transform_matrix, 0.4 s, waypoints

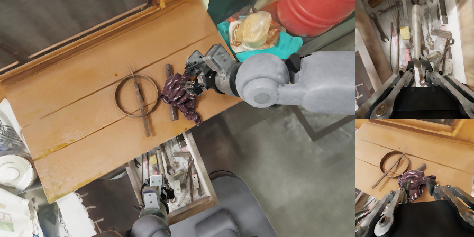R 550 -144 127, 50 26 -82, 45 -89 -1, 40. L 300 83 -66, 29 -20 -94, -40 -92 7, 18. Camera 358 -12 751, 15 -8 -99, -49 -87 0
right matrix: 0.740 0.448 0.502 0.550 0.365 -0.894 0.260 -0.144 0.565 -0.009 -0.825 0.127; gripper: 0.040
left matrix: 0.871 -0.397 0.290 0.300 -0.352 -0.915 -0.195 0.083 0.343 0.068 -0.937 -0.066; gripper: 0.018

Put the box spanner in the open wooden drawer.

right matrix: 0.773 0.481 0.414 0.612 0.425 -0.877 0.225 -0.074 0.471 0.002 -0.882 0.101; gripper: 0.028
left matrix: 0.871 -0.397 0.290 0.300 -0.355 -0.916 -0.187 0.084 0.340 0.060 -0.939 -0.089; gripper: 0.000
